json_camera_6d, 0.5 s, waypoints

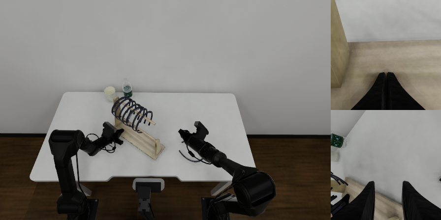R 87 124 934, -40 -22 89, 65 62 44, 28. L -260 125 1078, 52 -32 79, 80 50 -33, 0. Camera 982, 2 -57 -82
{"right": {"position": [0.087, 0.124, 0.934], "rotation": [0.645, -0.757, 0.102, 0.652, 0.615, 0.444], "gripper": 0.028}, "left": {"position": [-0.260, 0.125, 1.078], "rotation": [0.294, -0.802, -0.520, 0.800, 0.505, -0.325], "gripper": 0.000}}

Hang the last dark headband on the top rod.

{"right": {"position": [0.141, 0.187, 0.925], "rotation": [0.970, -0.134, 0.201, 0.169, 0.971, -0.169], "gripper": 0.028}, "left": {"position": [-0.264, 0.135, 1.083], "rotation": [0.300, -0.822, -0.484, 0.805, 0.490, -0.333], "gripper": 0.000}}
